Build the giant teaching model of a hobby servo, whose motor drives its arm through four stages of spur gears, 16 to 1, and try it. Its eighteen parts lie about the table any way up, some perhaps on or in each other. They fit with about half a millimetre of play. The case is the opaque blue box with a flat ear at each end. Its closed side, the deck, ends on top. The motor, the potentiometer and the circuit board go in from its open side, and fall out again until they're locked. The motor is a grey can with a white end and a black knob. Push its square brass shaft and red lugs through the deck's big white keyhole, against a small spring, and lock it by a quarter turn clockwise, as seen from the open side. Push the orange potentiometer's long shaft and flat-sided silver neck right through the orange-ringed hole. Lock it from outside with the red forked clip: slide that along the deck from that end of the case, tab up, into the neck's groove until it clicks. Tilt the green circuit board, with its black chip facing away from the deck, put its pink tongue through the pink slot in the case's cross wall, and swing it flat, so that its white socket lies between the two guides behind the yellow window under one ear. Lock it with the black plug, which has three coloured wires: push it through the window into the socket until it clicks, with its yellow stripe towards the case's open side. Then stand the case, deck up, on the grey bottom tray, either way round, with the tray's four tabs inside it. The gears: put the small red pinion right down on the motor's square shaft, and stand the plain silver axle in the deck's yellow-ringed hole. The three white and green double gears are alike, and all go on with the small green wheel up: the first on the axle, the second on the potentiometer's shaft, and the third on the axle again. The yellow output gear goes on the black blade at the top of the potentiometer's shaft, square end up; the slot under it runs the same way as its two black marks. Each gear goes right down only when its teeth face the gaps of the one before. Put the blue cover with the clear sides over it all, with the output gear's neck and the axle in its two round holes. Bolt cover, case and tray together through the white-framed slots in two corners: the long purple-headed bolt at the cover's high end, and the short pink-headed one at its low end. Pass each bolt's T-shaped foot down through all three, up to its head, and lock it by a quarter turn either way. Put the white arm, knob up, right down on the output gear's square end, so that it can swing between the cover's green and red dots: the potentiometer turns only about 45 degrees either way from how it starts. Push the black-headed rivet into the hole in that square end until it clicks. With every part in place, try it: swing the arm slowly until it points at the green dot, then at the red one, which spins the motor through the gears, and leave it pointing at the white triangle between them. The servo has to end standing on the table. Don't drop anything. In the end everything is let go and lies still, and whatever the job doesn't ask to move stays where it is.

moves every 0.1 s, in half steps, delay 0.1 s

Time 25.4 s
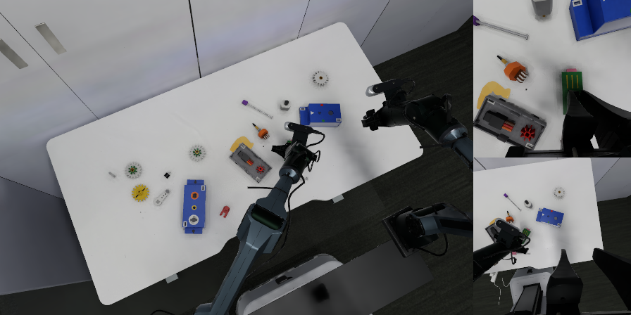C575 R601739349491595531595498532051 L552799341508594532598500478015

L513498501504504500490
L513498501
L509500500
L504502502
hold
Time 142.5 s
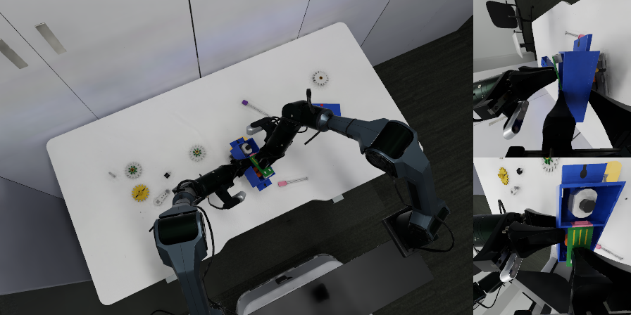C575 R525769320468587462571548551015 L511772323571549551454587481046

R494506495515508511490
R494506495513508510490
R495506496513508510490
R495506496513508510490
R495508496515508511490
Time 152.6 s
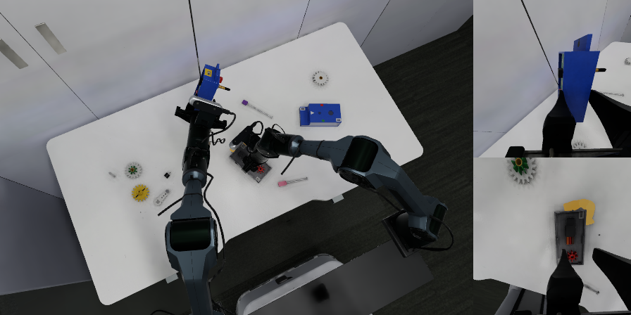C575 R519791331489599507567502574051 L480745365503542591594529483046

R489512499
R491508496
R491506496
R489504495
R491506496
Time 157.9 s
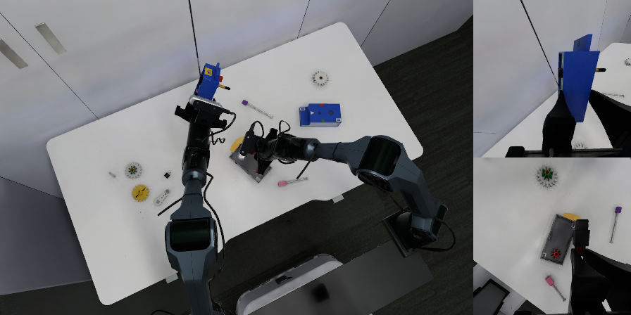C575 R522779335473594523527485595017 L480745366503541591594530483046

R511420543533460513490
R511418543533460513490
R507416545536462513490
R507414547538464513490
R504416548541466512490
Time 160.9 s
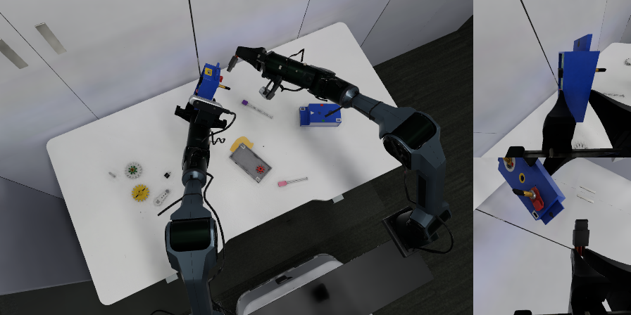C575 R502711384409507541475412460017 L480745366503541591594530483046

R465484519549482503490
R466488515549482503490
R468492512549484503490
R470494508549484503490
R473498505551484504490
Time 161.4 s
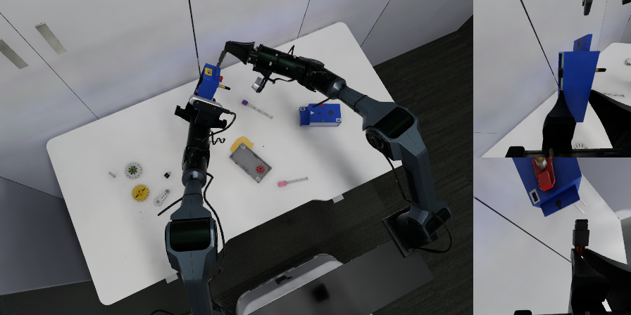C575 R495711387405495529483429432017 L480745366503541591594530483046

R477502502550484506490
R481506498550486506490
R484510497550486506490
R486512491538490504490
R491512491522494504490
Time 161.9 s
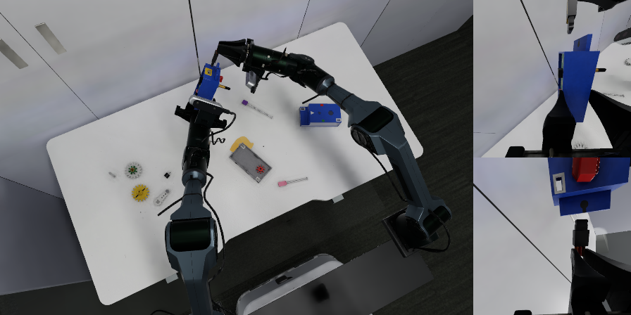C575 R490714386402485516493453412017 L480745366503541591594530483046

R493510492513496501490
R493506492510498502490
R492504489507498503490
R490504489507498503490
R490506489506498505490
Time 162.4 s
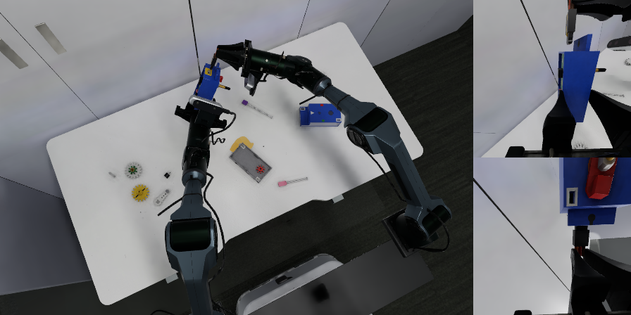C575 R489717386402484514494458409017 L480745366503541591594530483046

R491502491505498504490
R493498492
R495492496
R495488496
R495488496
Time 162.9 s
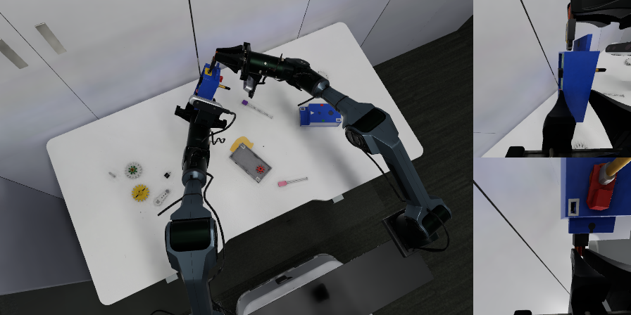C575 R489719385402484514494459409017 L480745366503541591594530483046

R495488496
R497490496
R497494496
hold
hold
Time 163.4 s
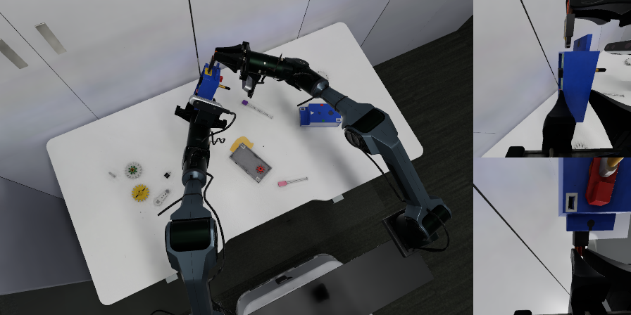C575 R488717384402482513495460408017 L480745366503541591594530483046

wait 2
R505502503497498501490
R509506504496496503490
R509506504
R505504503
R506502505
R507500508
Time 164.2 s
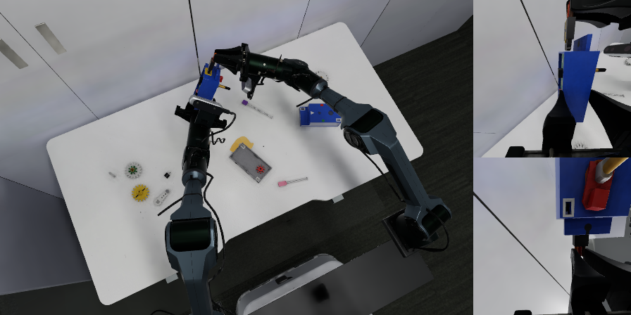C575 R488718383402481511498460408017 L480745366503541591594530483046

R507500508
R507500508
R506500507
R505502504
hold
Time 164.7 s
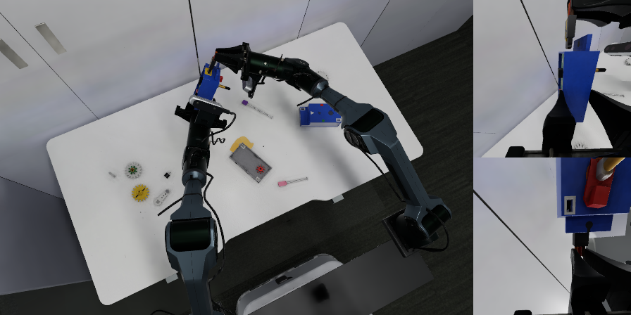C575 R489717384403481511498459409017 L480745366503541591594530483046

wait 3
R495504496
R493508492
R493508490
R492510489
R493508492
R493504492
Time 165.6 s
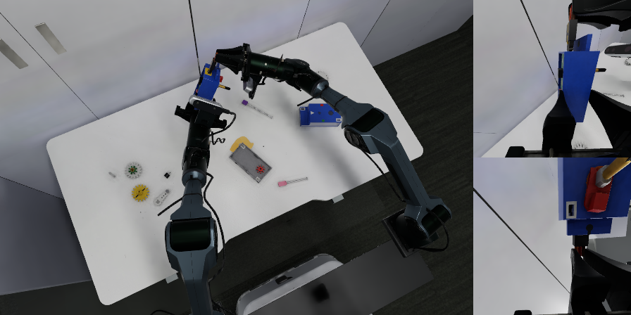C575 R489719384402482511497459409017 L480745366503541591594530483046

R491506491
R489510490
R489512490
R490514489
R491514491
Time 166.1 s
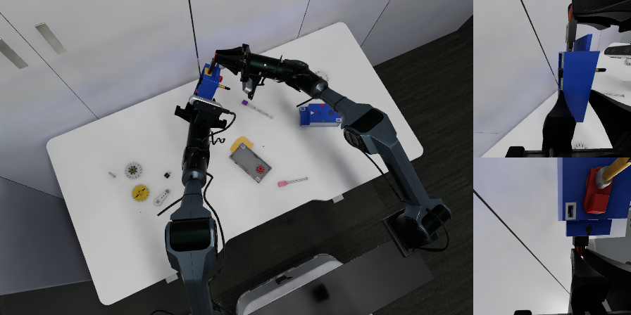C575 R488719384402481511497459409017 L480745365503541591594530483046

R493512492
R493512492
R494510495
R494510495
R494510495
R494510495
R495508496
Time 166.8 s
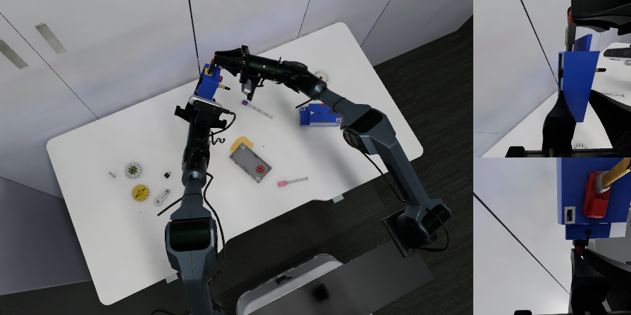C575 R488721383402481511497459409017 L480745365503541591594530483046

hold
hold
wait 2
R499502497
R495508496
R495512496
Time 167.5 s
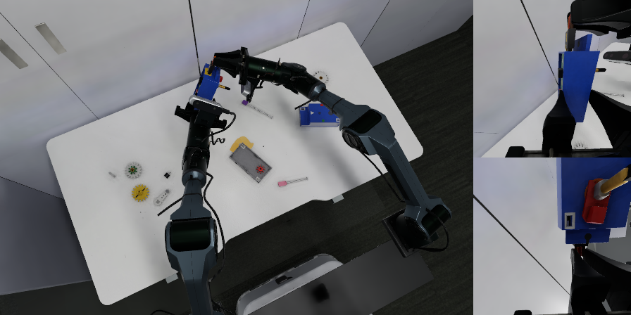C575 R488721383403481512497459409017 L480745365503541591594530483046

R494516495498498499490
R494514495
R495512496
R497508496
R497504496
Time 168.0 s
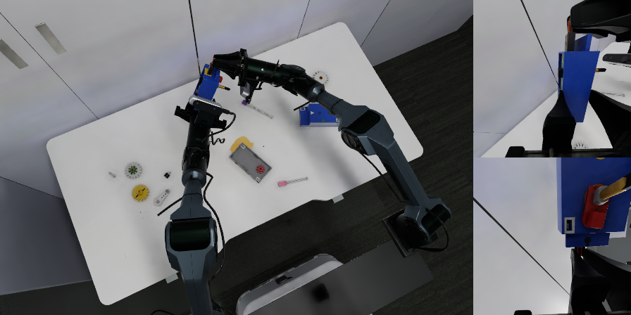C575 R487722382403481512497458409017 L479746365503542591594530483046

R497504496
R497504496
R499504497
R498504499
R498504499
R499504497
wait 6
R503500504500500500514
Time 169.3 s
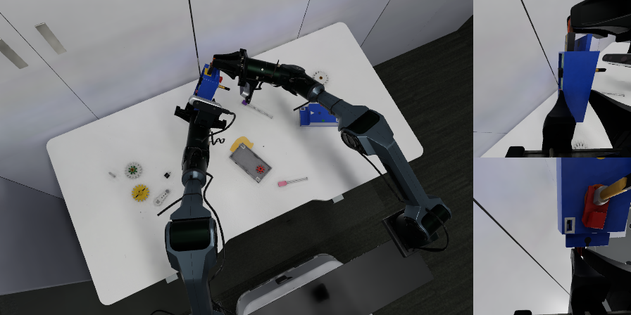C575 R487723382403481511498458409017 L479746365503542591594530483046

R506496507499502502512
R506496507499502502508
R507490508
R507486510
R507484510
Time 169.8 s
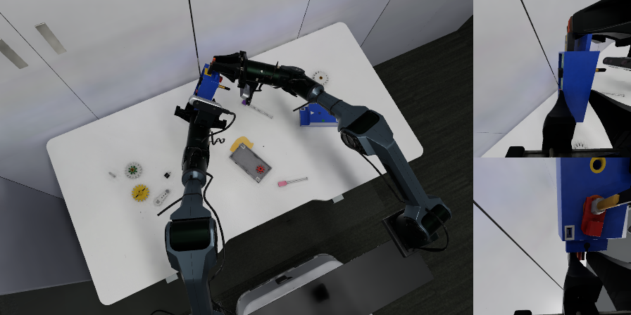C575 R487725382402482511497457410027 L479745365503542591594530483046

R507480510
R507480510
R507482510
R505484509
R504484506
R503486504
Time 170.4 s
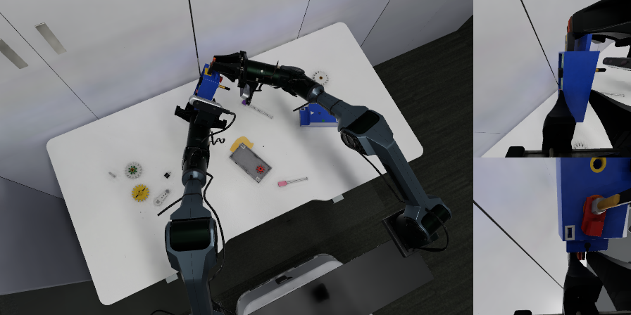C575 R487724382402481512497457410027 L479745365503542591594530483046

R503490504
R501492503
R501494503
R502496501
hold
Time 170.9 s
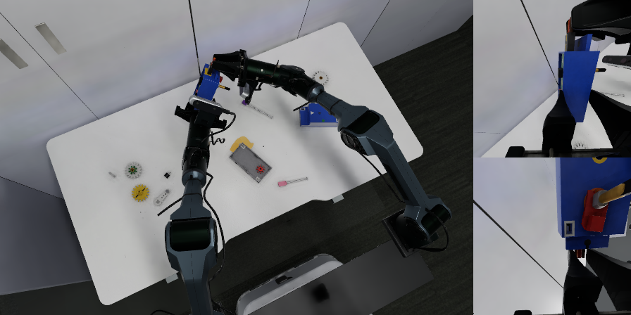C575 R487723382403480512498458409027 L479745365503542591594530483046

hold
hold
R502506501
R502506501
R502504501
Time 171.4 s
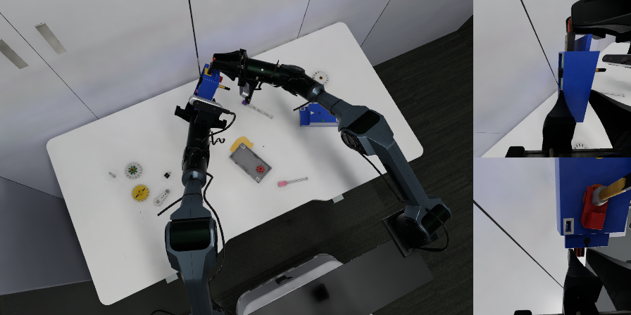C575 R487722382403480511498457410027 L479745365503542591594530483046

hold
hold
hold
hold
R520500500500500500540
R539500501501500498540
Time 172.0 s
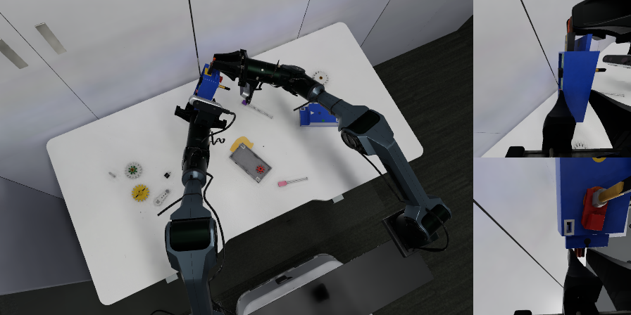C575 R488723382403481512498457410041 L479745365503542591594530483046

R555500501503500499540
R561498502502500501524
R543496498487506499511
R521494492473510496500
R507496490463516494500 L507514490498496486490
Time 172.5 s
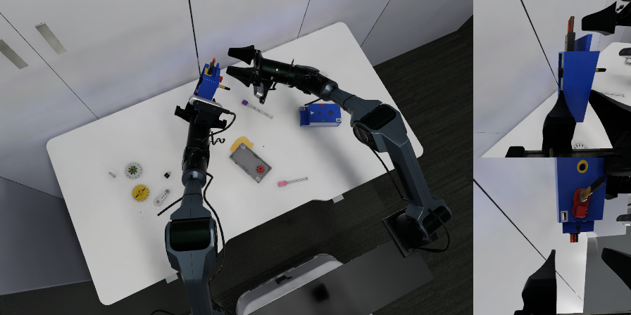C575 R498722382403482515495453412083 L479745365503542591594530483046

R502500492458518491500 L516528481498494472490
R499510488454520490500 L521542470495492460490
R499516488452520489500 L524552463493490455490
R500522487451520490500 L525554461493490455490
R499524484451520492500 L528552460493490455490
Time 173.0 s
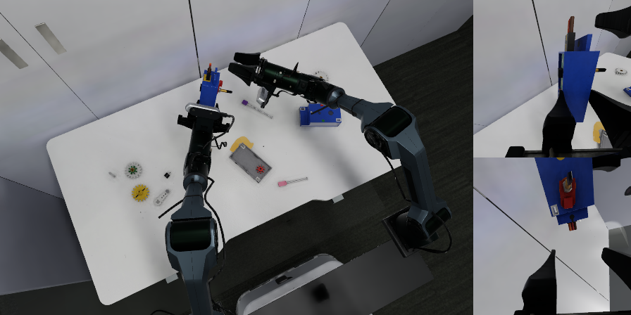C575 R500721381405494532480431430083 L483751361507542590599506489046

R499528479452520493500 L526550459493490453490
R499532478452520493500 L527552457492490452490
R500534476452518493500 L526552455489490453490
R501536474451518492500 L527554453488490455490
R500538471451518492500 L527554451486492454490
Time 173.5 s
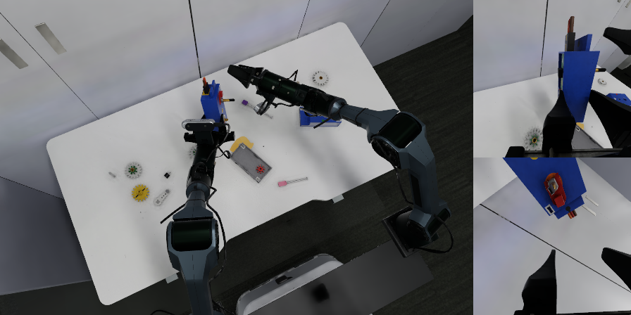C575 R501725377410508544470416454083 L487756354512542590597476498046

R502540468450518494500 L526554450488492455490
R503542466450518494500 L526552448486492454490
R504544464452520495500 L525552447485490456490
R504544462452520495500 L525550446484490455490
R507546461452520495500 L526550444484490455490
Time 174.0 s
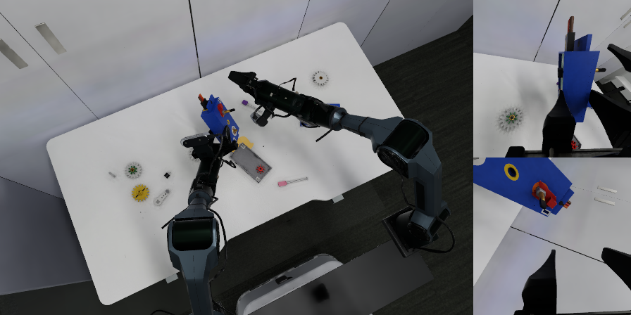C575 R503731371418527551463408489083 L492762345519542589583445509046

R508546460450518494500 L525548443484490455490
R511544459450518494500 L525546441484492455490
R511544459451518497500 L525544441483492457490
R511544457451520497500 L525544441483490457490
R512544455451520497500 L517538455487494472490
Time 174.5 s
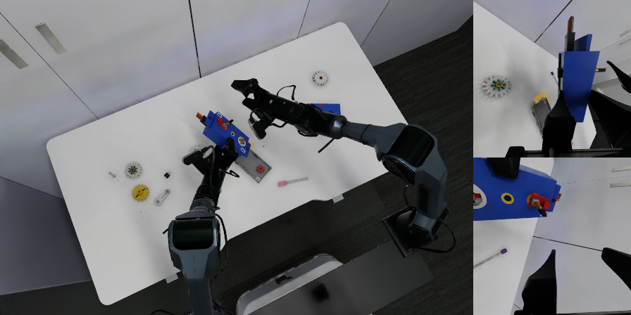C575 R505738365426544551462410523083 L497766336524542587560422521046

R514544456452520495500 L510530469489498486490
R515542454451520497500 L505524480493502497490
R517542455451520497500 L503524484494502499490
R517540455451520497500 L503524484493502501490
R517540455452520495500 L503522484495502502490
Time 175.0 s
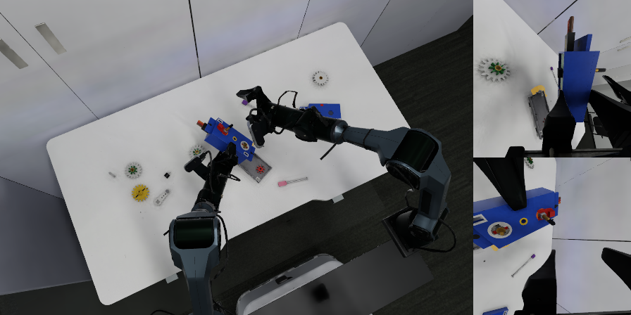C575 R509744358433559546467421552083 L498767334525542587554419523046

R518538458452520495500 L502520486
R519536460453522498500 L501516489
R519532460453522498500 L500508496
R516530461453522498500
R516530461453520498500
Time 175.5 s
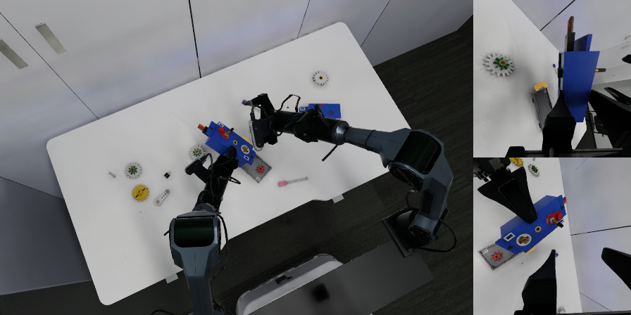C575 R513751351442573535477444580083 L498770332526544586555420525046

R514528460454520498500
R512524466453522500500
R513524468453522500500
R512524470453522500500
R512528470453522498500
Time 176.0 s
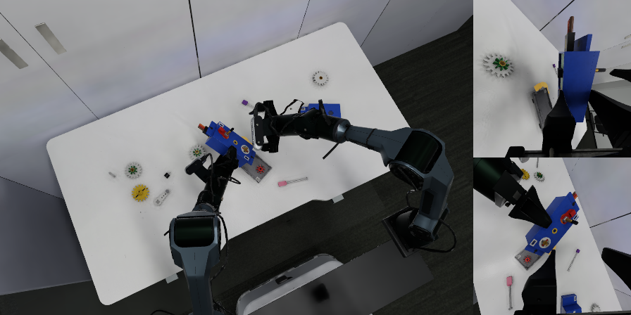C575 R516755344445581520491470595083 L498770332526544586555420524046

R509530471453522498500
R507534470451522497500
R507536470451520497500
R505536471451520497500
R502536472450520499500
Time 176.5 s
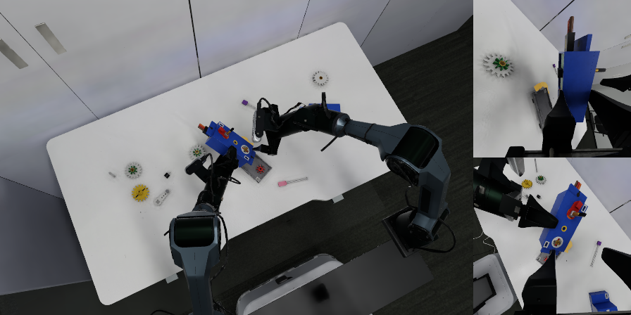C575 R518759340447585504507500600083 L498770332526544586555420524046

R498534472452520499500
R495534473452518499500
R492532474456514499500
R493528477463510498500
R494524480470508499500
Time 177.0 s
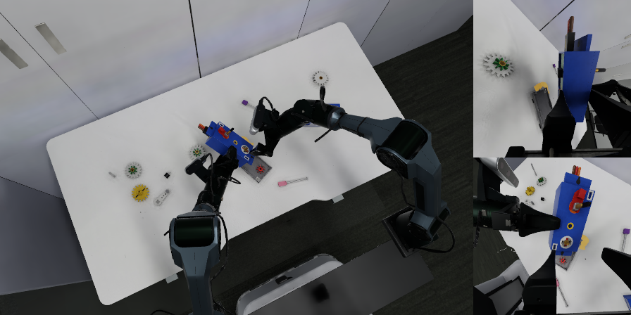C575 R517764338446584490520524595083 L498770332526544586555420524046

R493522481472506498500
R491522482474506499500
R491522482472506498500
R494518484478504499500
R498512486483500499500
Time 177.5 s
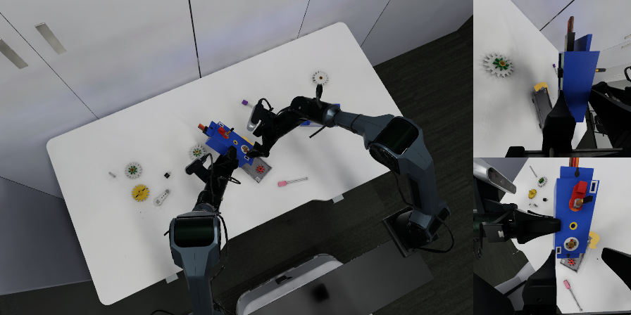C575 R516767336445581480527539588083 L498770332526544586555420524046

R499508488489498499500
R499506488492498498500
R501508489494498499500
R501508489495496497500
R500506491
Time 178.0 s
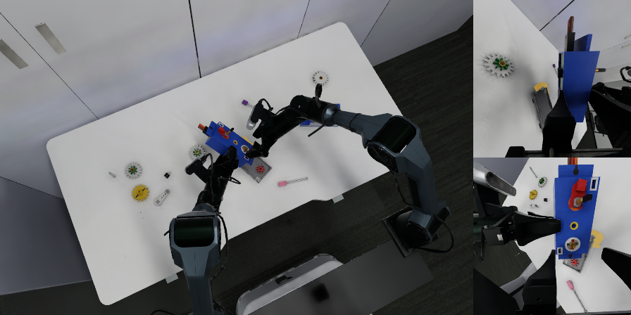C575 R515768336444580478527542587083 L498770332526544586555420524046

R501504494
R502502496
hold
hold
hold
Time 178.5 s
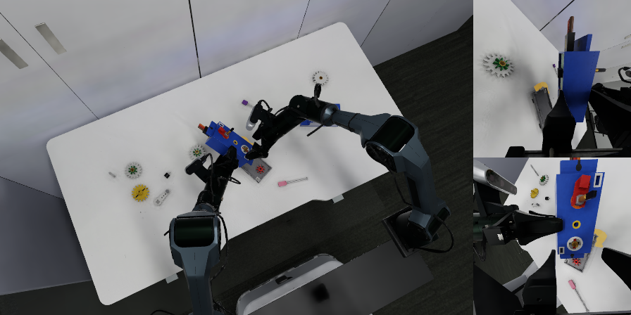C575 R515768335445580476527543586083 L498770332526544586555420524046

hold
hold
hold
R489512495
R480520491
R478524490499500502500
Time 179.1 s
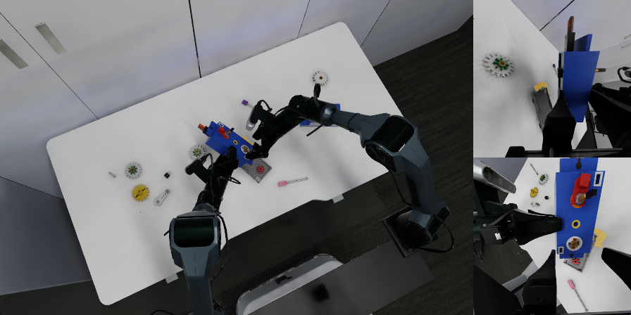C575 R515770334446581476526543586083 L498770332526544586555420524046

R478520490
R478516494
R479512501
R481512502505502504500
R481512502505502504500
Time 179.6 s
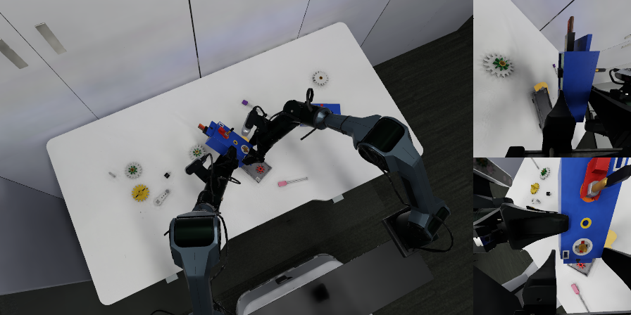C575 R513774332446580474526545585083 L498770332526544586555420524046

R481512502
R484508501
R488504503
R489500504
R491498505
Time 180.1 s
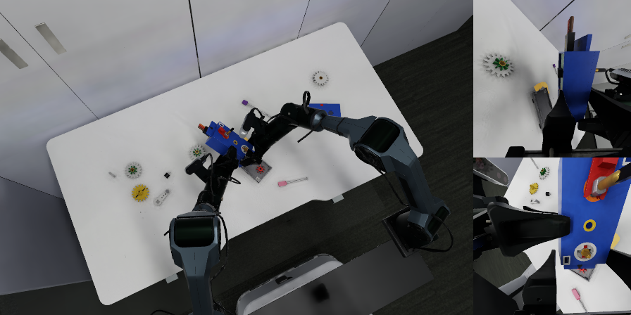C575 R511776331446580474526545586083 L498770332526544586555420524046

R493498506
R493498506
R494498504
R496498503
hold
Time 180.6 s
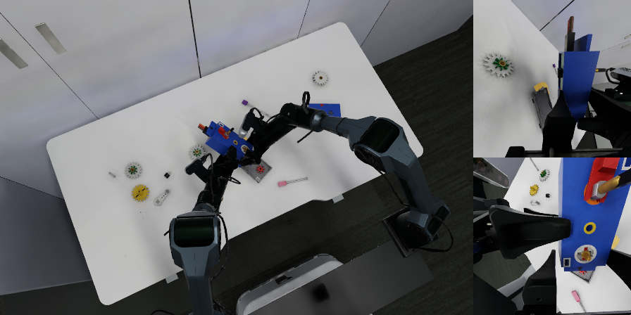C575 R510776332445580476526544586083 L498770332526544586555420524046

hold
R500500500498500499471
R500500500498500499471
R500500500498500499483
R501500498498500499485
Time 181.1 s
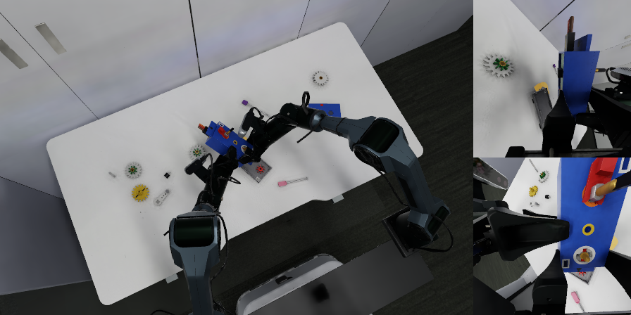C575 R510776332445580476526543586070 L498770332526544586555420524046

R503500499498502499485
R503500499498500499485
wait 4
L500500500500500500514
L500500500500500500514
L500500500500500500510
R497494501 L499506497
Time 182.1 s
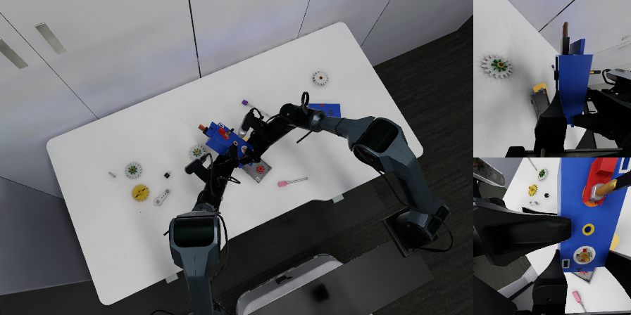C575 R510777332445580475527545585070 L498769332526543586554419523058

R497494501 L500506496
R497494501 L499506497
R497494501 L499506497
R499494502 L499506497
R499494502 L499506497
R499496502 L499504497
R497496501 L501504498
R497494501 L501504498
R497496501 L501504498
